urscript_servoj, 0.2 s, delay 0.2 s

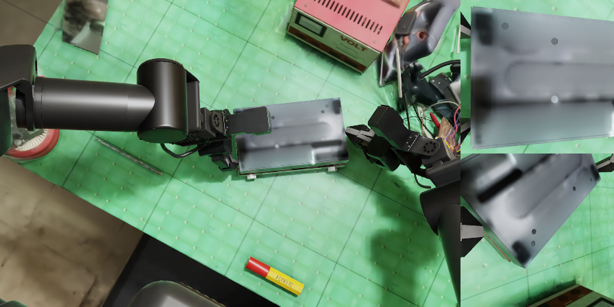R joints -49 -27 79 -50 -25 0 45, 507 -95 58, 11 65 -76, 99 -12 4, 0. L joints -47 44 -83 -101 60 53 8, 370 125 44, 20 -28 -94, -82 -57 0, 83. Camera 202 35 1059, 14 8 -99, 48 -88 0
servoj([-0.8588, -0.4649, 1.3815, -0.8675, -0.4389, -0.0002, 0.7849]) # right
rq_move(255) # right
servoj([-0.8142, 0.7649, -1.4449, -1.7640, 1.0494, 0.9268, 0.1440]) # left
rq_move(56) # left

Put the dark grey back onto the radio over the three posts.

servoj([-0.8466, -0.4721, 1.3870, -0.9016, -0.4384, 0.0053, 0.7855]) # right
servoj([-0.8200, 0.7586, -1.4463, -1.7654, 1.0345, 0.9148, 0.1252]) # left
rq_move(58) # left
